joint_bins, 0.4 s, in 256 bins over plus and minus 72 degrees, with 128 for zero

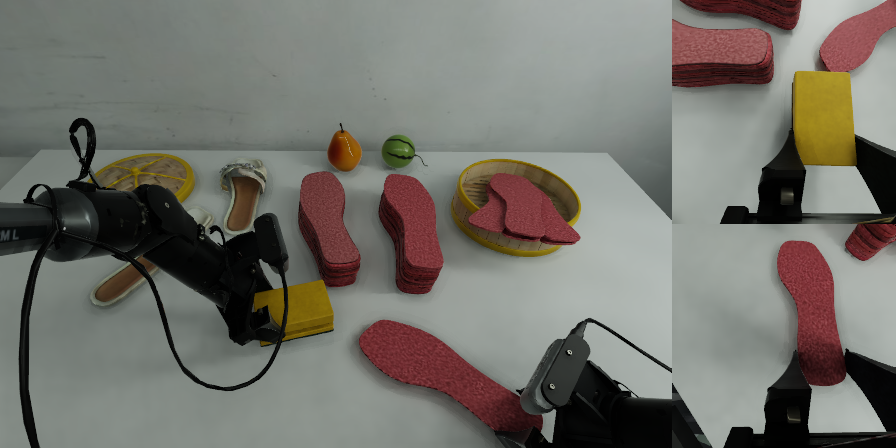R joints 3 73 -11 81 22 -119, 202 -203 27, 41 40 -82, 74 -67 4, 58. L joints -16 103 -61 -39 43 85, 330 103 57, 11 -47 -87, -97 -26 2, 60. Camera 9 24 512, 74 -2 -67, -1 -100 1

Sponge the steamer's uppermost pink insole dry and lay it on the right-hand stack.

130 132 123 115 127 139 139 128 128 128 128 128 128 125
